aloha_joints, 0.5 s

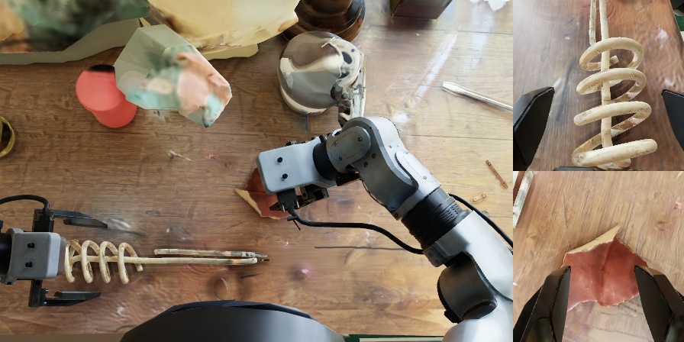R joints -56 -39 48 13 6 10 72, 248 -37 30, -20 57 -79, 96 29 -3, 46. L joints 2 74 -19 12 -32 -34 -70, 141 191 37, -1 -81 -59, -100 2 0, 82. Camera 129 18 689, 21 -5 -98, 4 -100 6
[0.043, 1.295, -0.333, 0.202, -0.563, -0.591, -1.223, 1.00, -0.972, -0.672, 0.835, 0.227, 0.108, 0.176, 1.254, 0.56]

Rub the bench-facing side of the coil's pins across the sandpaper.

[0.017, 1.248, -0.369, 0.197, -0.503, -0.568, -1.190, 1.00, -0.963, -0.654, 0.848, 0.264, 0.096, 0.146, 1.243, 0.54]
